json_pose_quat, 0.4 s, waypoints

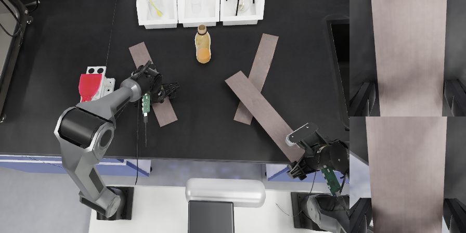R 131 -267 62, 15 11 -98, 57 -82 0, 64. L 347 176 14, 15 6 -99, 41 -91 0, 64. Camera -20 -9 834, 34 14 -93, 4 -99 -14
{"right": {"position": [0.131, -0.267, 0.062], "rotation": [0.029, -0.950, -0.298, -0.086], "gripper": 0.064}, "left": {"position": [0.347, 0.176, 0.014], "rotation": [0.016, -0.975, -0.207, -0.082], "gripper": 0.064}}

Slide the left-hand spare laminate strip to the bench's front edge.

{"right": {"gripper": 0.024}, "left": {"position": [0.304, 0.200, 0.014], "rotation": [-0.003, -0.998, -0.003, -0.069], "gripper": 0.062}}
